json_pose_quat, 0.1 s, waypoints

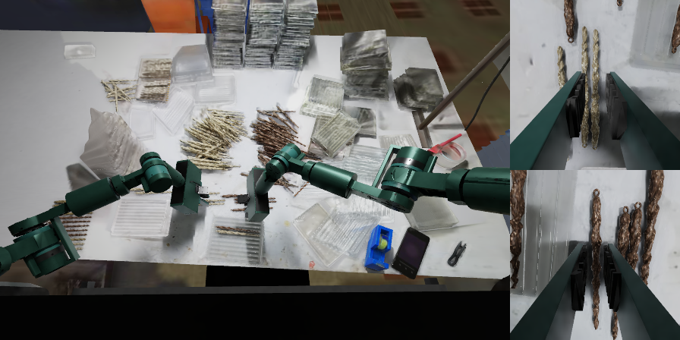R 341 30 33, -2 26 -96, 100 5 0, 15. L 365 186 51, 0 -28 -96, -100 0 0, 18. Base. Camera 59 1 874, 46 0 -89, -1 -100 -1
{"right": {"position": [0.341, 0.030, 0.033], "rotation": [0.097, -0.682, -0.719, -0.090], "gripper": 0.015}, "left": {"position": [0.365, 0.186, 0.051], "rotation": [0.099, 0.702, -0.699, 0.099], "gripper": 0.018}, "base": [0.000, 0.000, 0.000]}

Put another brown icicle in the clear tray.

{"right": {"position": [0.340, 0.031, 0.029], "rotation": [0.101, -0.683, -0.717, -0.099], "gripper": 0.016}, "left": {"rotation": [0.098, 0.703, -0.698, 0.099], "gripper": 0.016}, "base": [0.000, 0.000, 0.001]}
